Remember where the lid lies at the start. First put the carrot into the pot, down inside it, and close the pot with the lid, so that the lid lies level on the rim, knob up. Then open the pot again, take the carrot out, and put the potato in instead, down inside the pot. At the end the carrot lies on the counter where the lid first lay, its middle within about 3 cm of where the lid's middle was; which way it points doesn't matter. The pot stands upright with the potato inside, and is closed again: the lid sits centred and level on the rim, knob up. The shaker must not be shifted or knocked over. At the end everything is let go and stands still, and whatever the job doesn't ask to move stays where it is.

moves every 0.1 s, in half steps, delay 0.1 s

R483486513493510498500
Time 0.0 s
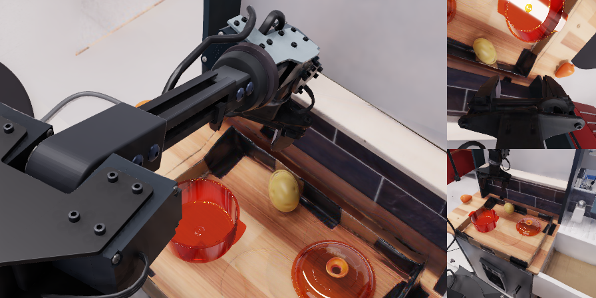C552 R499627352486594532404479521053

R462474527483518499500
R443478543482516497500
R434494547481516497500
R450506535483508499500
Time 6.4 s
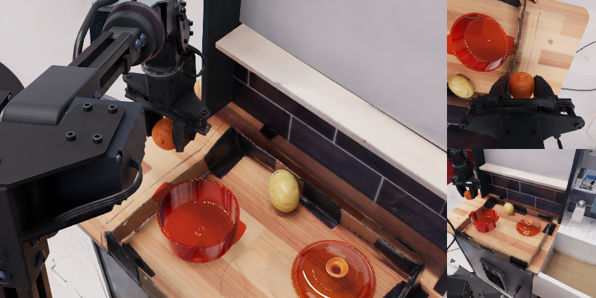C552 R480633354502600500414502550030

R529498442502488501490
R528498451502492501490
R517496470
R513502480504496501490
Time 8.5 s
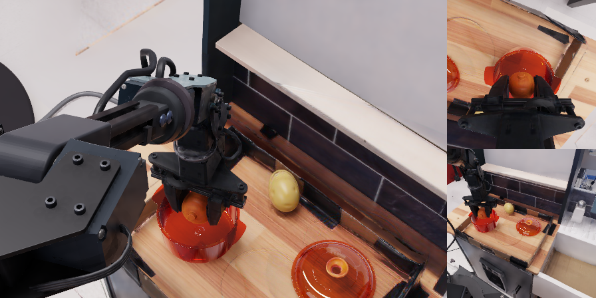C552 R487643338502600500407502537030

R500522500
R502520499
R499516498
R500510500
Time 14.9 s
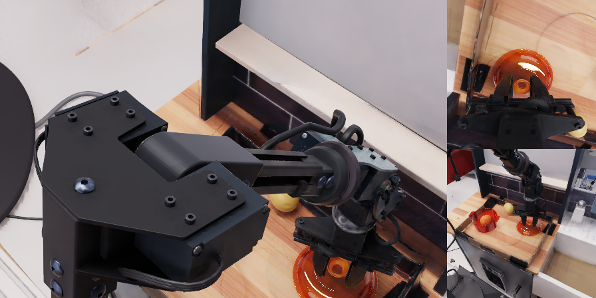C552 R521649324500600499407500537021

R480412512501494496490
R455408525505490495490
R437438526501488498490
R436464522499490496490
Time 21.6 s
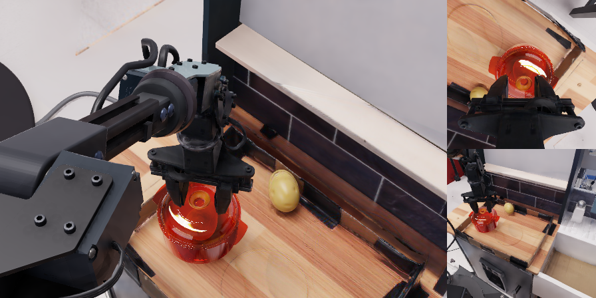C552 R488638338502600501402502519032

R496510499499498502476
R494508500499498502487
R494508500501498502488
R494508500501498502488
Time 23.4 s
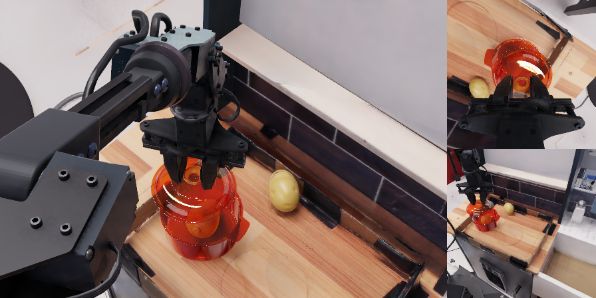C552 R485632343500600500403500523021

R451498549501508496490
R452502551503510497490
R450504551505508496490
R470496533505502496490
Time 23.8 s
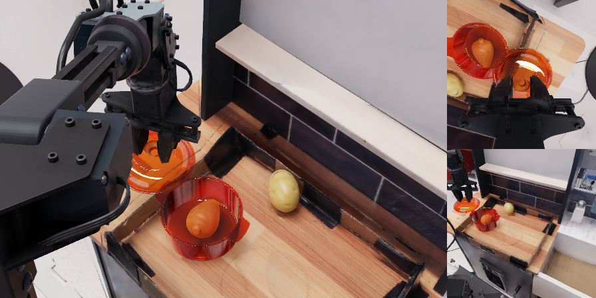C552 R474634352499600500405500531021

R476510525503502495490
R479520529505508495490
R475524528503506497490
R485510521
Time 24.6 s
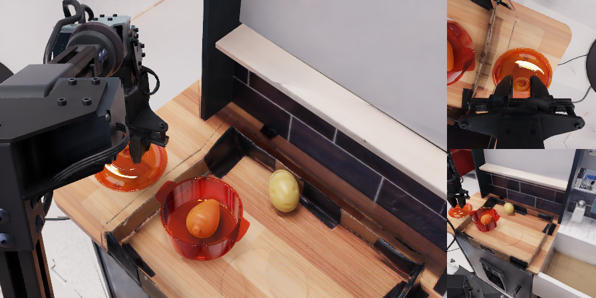C552 R467644359500600500407500537021

R501502502
R501496504
R503496503
R502496506
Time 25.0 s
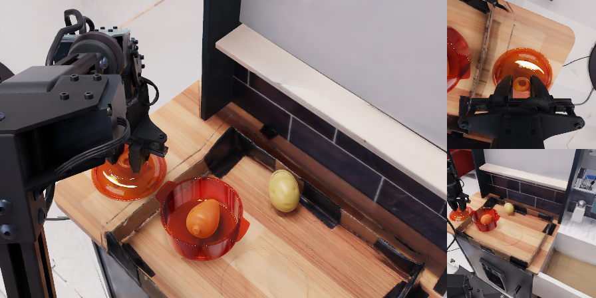C552 R467648358500600499408500538021

R502498506
R504500505
R503498503501498498514
R503496503501498498513
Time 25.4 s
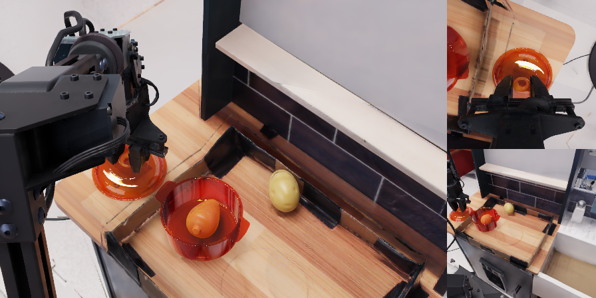C552 R467648359500600500408500539022

R502496501501498498509
R501490504
R501490504
R502490501
R502492501
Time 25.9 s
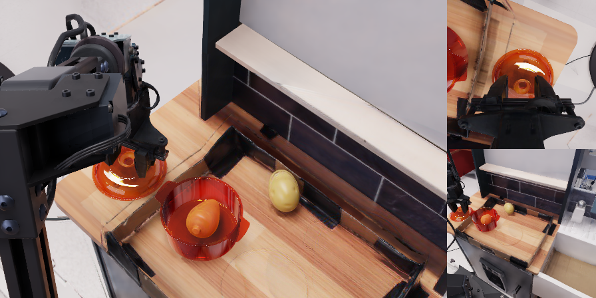C552 R467649359500600500408500539033

R501494502
R502496501
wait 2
R503464503502500499506
R504430505502500499506
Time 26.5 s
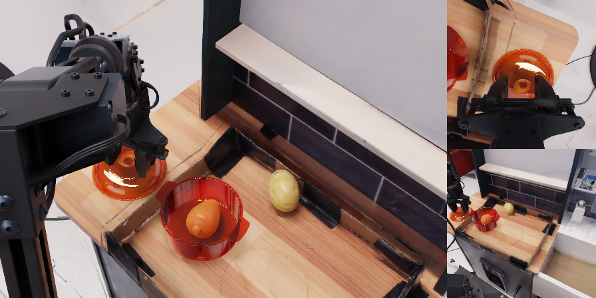C552 R467648358501600499407501538035

R523422485502502501500
R543432461
R557456451
R562474454502506501500
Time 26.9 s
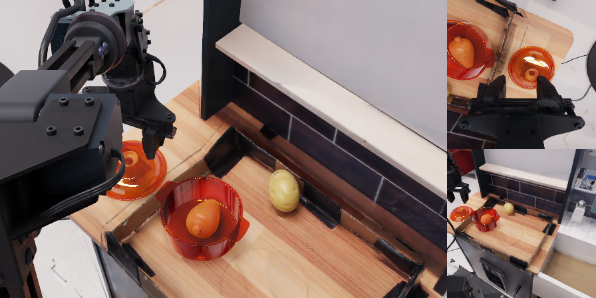C552 R471635354501600501407501536038

R548486464502506501500
R546494464502506501500
R544500463
R542502465
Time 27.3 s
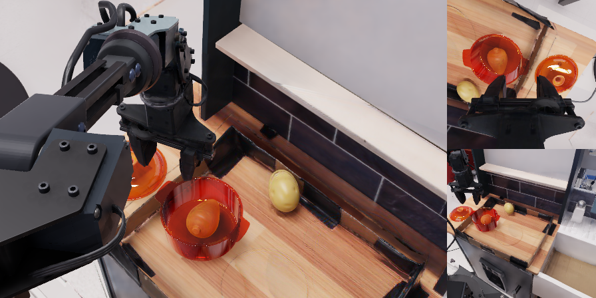C552 R482634344502600500407502537038

R528500482
R520506488
R517512487
R517512485
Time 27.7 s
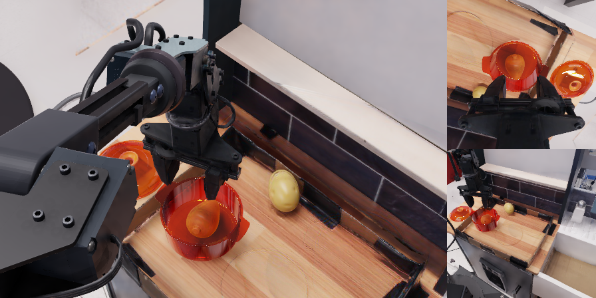C552 R487635340502600500407502537038

R514508490
R507508496
R504512499
R502514499
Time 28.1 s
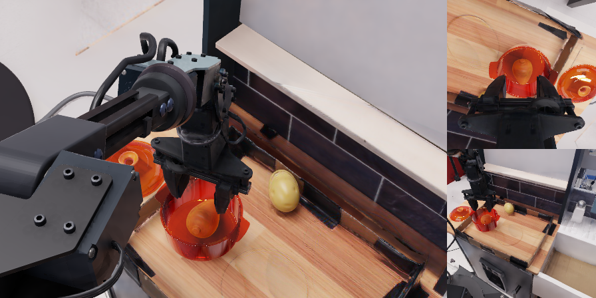C552 R488637339503600501407502537038

R502516499499502502500
R502516499
R500512500
R500506500
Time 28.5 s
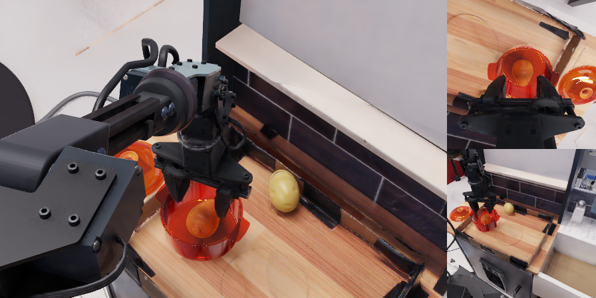C552 R488639339503600501407502537038

R502504499
R502504499
hold
hold
hold
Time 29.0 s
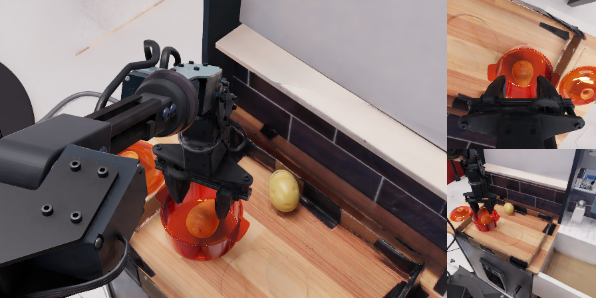C552 R488639339502600500407502537038

hold
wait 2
R500516500
R499530498
R499528498
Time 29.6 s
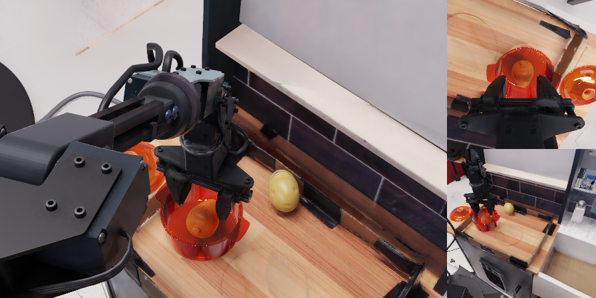C552 R489641339502600501407501538038

R499522498
R498518501
R498516499
R499516498
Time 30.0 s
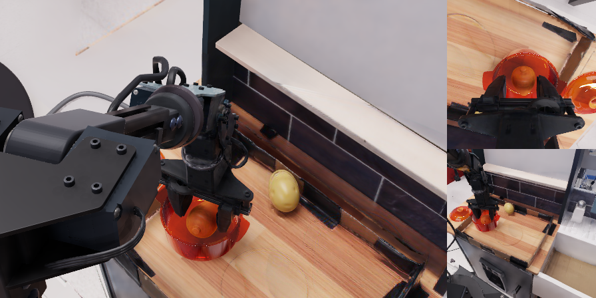C552 R489646339502600501407501538038

R498510501
R498510501
R498512501
R498512499
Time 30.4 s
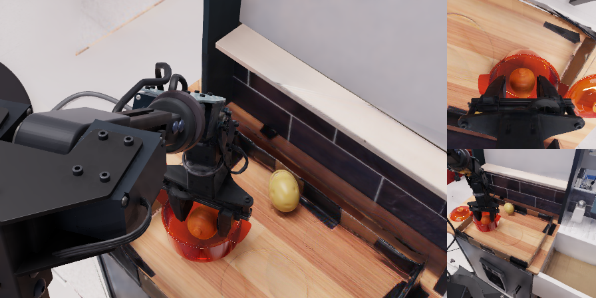C552 R489648339502600501408501538038

R498506499498500501477
R498502501498500501477
R498500501500500500484
R498500501500500500485
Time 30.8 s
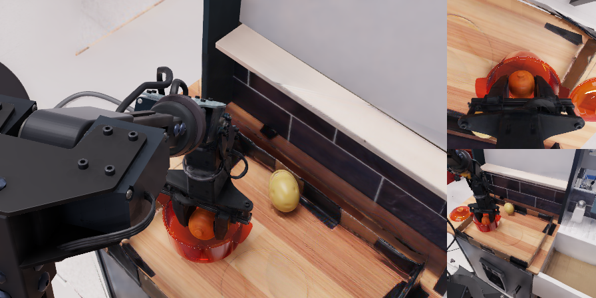C552 R489649339502600500408501538031

R498500501500500500485
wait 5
R502486506
R505474509502500499490
R506450507
R505430503503500497490
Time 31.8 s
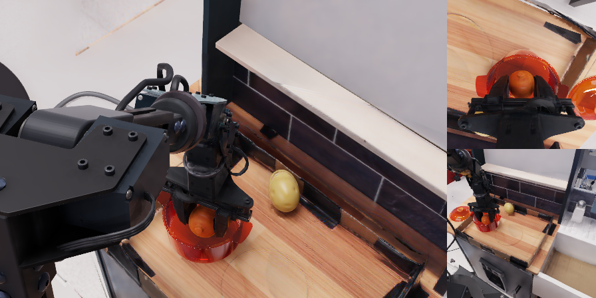C552 R489646339501600499408501538030

R529436492
R552450479504498499490
R547468481
R550488480
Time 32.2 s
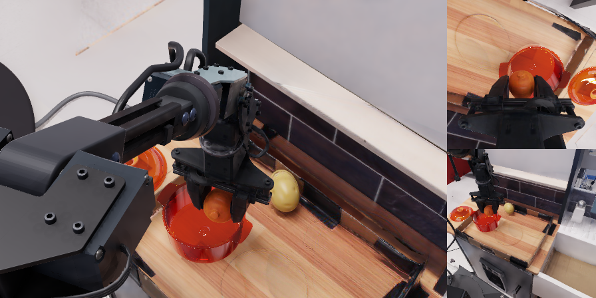C552 R495637336502600500407501537030

R559500473500498500490
R564502470498502501490
R564506470500504500490
R569508472502500499490
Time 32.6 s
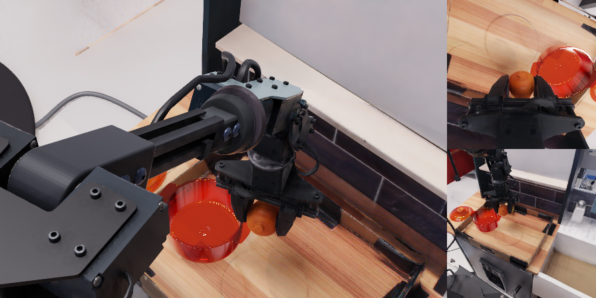C552 R505637332502600500406502535030

R569508472
R564516476
R554522477501502498490
R544522479
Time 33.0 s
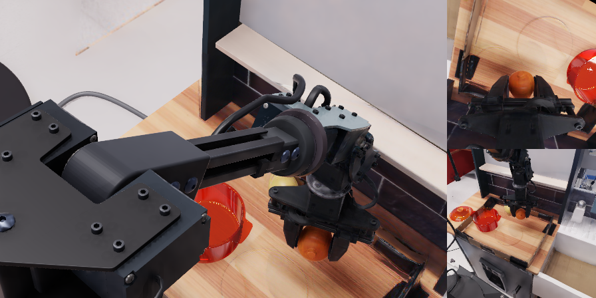C552 R518641326501600500406501534030

R530514488
R514516492
R505520495500500500490
R501520496
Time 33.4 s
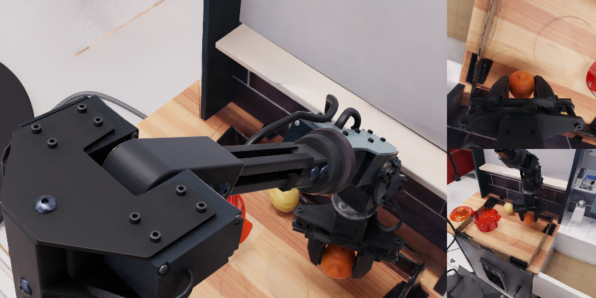C552 R521644325502600500406502534030

R500520494
R500516494
R501508496
R501508498
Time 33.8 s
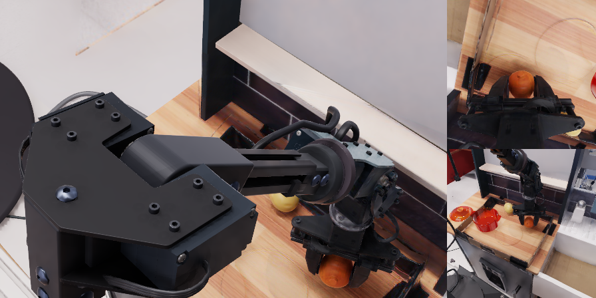C552 R521647324502600500406502534030

R501512498
R499516498501498502490
R500508500
R501502498500500500514
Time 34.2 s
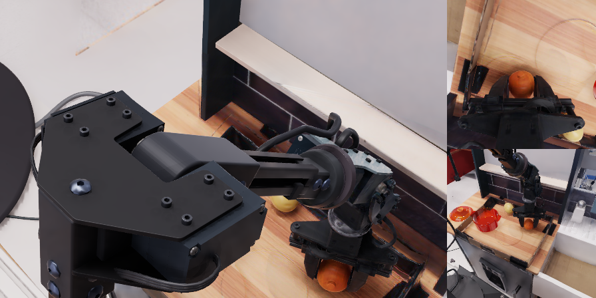C552 R521650324501600500406501533030

R501502498500502500510
R502500499500500500506
hold
hold
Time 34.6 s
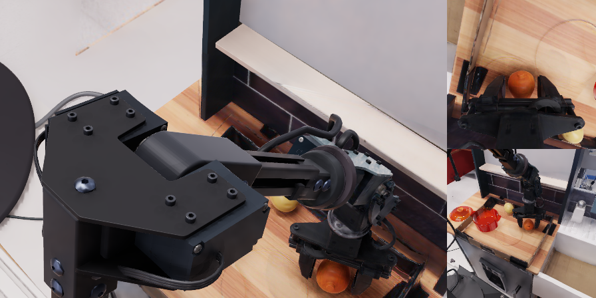C552 R521650324501600500406501533040

hold
R506468500501500498509
R509436502501500496509
R492422523506502490505
R476420546512504484500
R462446558512500484500
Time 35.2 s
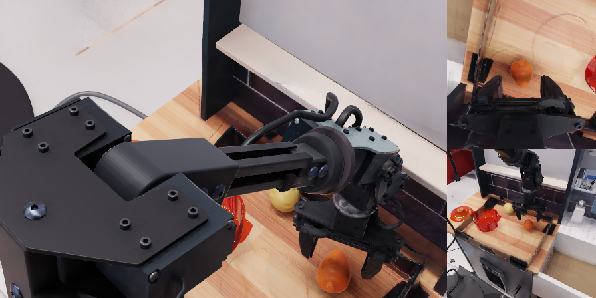C552 R520639327505600504408503539048

R461466567512500484500
R466478557509500487500
R467492553509498487500
R470504548507498490500
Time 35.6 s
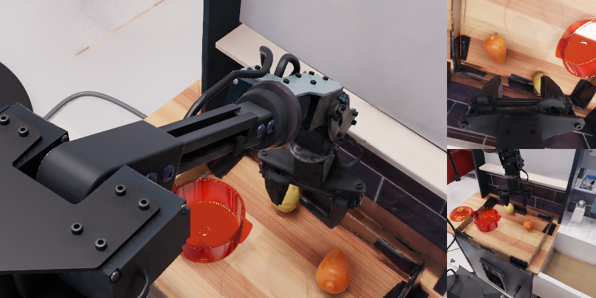C552 R513635338513599510410507543048

R471506544504498493500
R481506528
R486510523501498496500
R489512522502500493500
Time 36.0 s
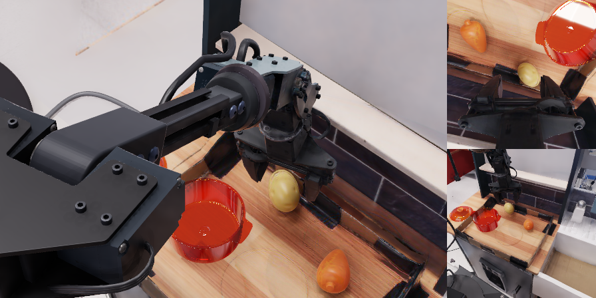C552 R509636343515598512410509544048

R489514522502498493500
R490510517
R494510510
R497510505
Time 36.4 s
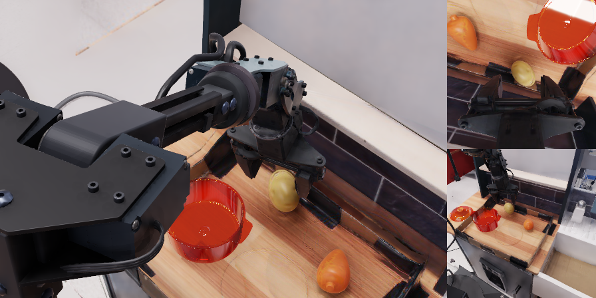C552 R508638346518598513411510545048

R500512500
R499514498
R499512496498498499500
R499506498
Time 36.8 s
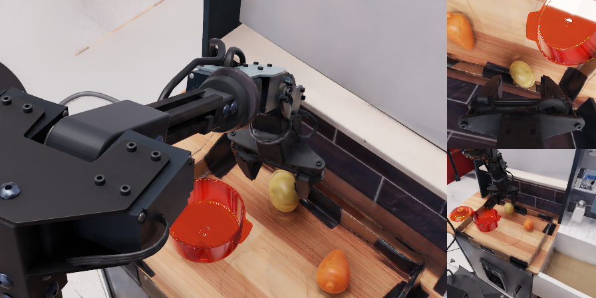C552 R508640346518597514411510544048

hold
hold
hold
hold
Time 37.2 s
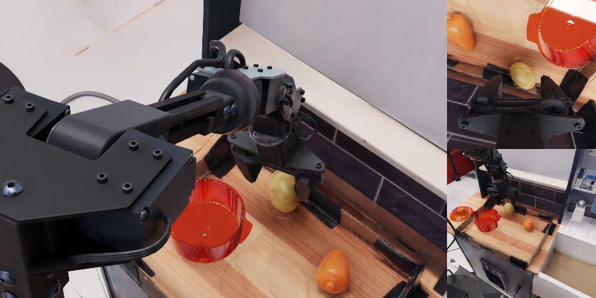C552 R508641346518597514411511544048

hold
hold
R499514504
R500526506
R499526504
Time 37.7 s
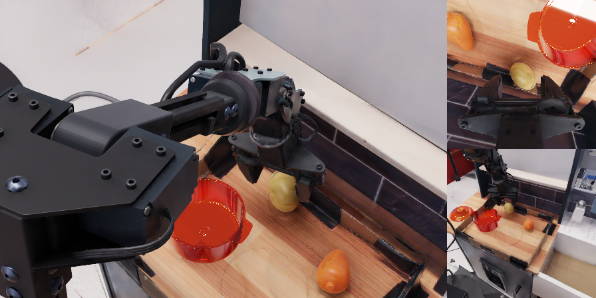C552 R509642347519597514411511544048

R501520502
R504516501
R504516501
R506514498
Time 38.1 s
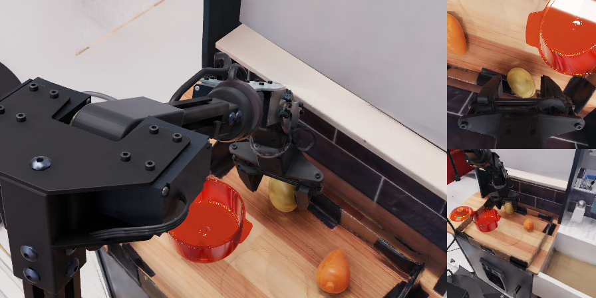C552 R509646347519597514411511544048

R506514500
R507514502
R504510501
R504504501500502500467
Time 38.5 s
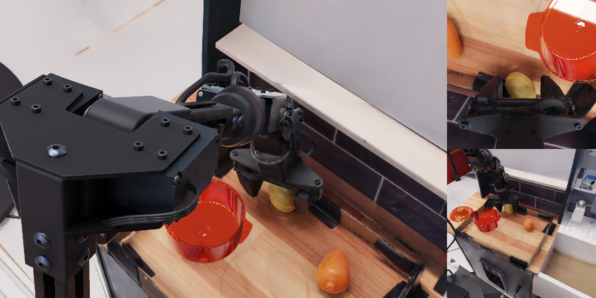C552 R509649348518597513411511543048

R504500501500502500467
R504500501500502500479
R504498501500500500482
R504500499500500500482
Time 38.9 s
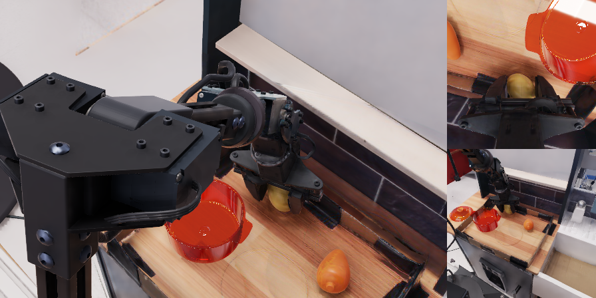C552 R509650348518597513411511544034

R504500499500500500482
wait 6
R491464498
R483430499502498501490
R465410493498496507490
R446406486494494514490
R432440480492494515490
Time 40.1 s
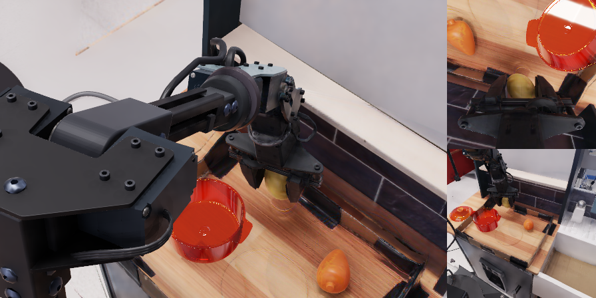C552 R505637344513599507410509543034

R430470480493494512490
R434486481493494512490
R452492484496496509490
R460500490498498507490
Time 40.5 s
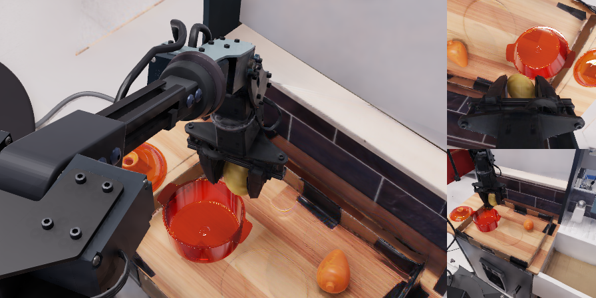C552 R496633341507600504408505540034

R462508492498498507490
R463510494498496507490
R472508497
R481508499
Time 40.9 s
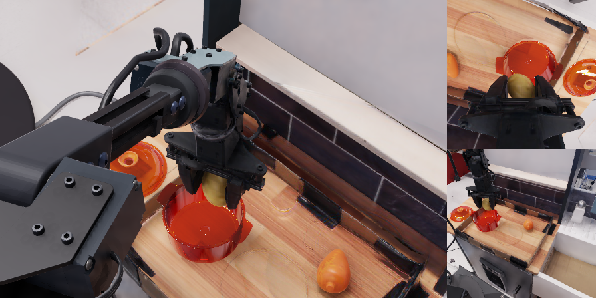C552 R491635339503600501408502539034

R485510500
R488512501501498502490
R487514499
R487516499497498503490
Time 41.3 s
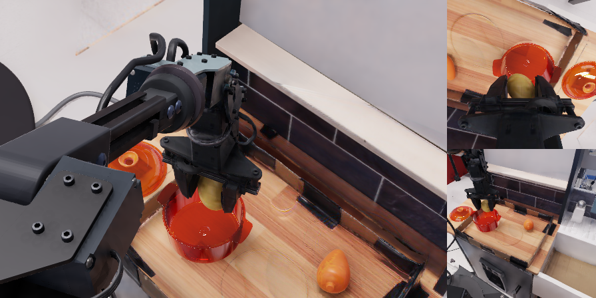C552 R490636339503600501408502539034

R485512500
R486506502
R488500501
R490500501
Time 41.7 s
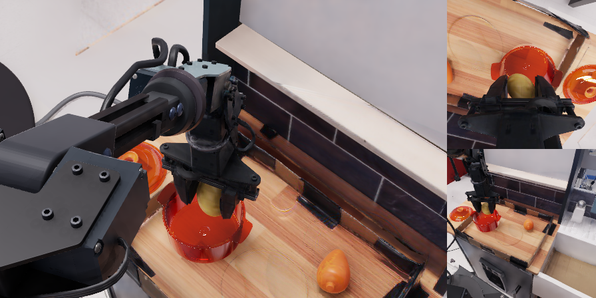C552 R490638338502600499408502538034

R488500501
R490500503
R496500501
hold
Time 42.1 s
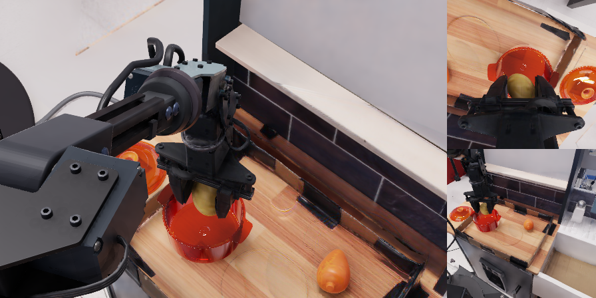C552 R489638339502600500407502537034

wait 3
R500516500
R499530498
R499530496
R499524498
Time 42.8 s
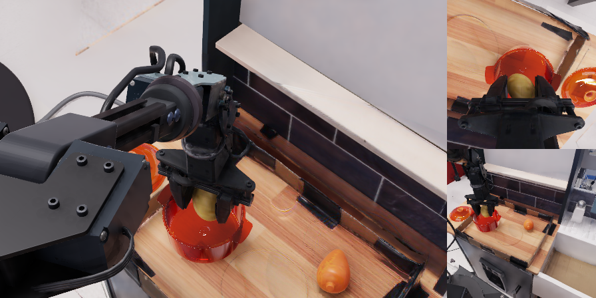C552 R489642339502600500407501538034

R498520501
R498520501
R498518499
R499512498
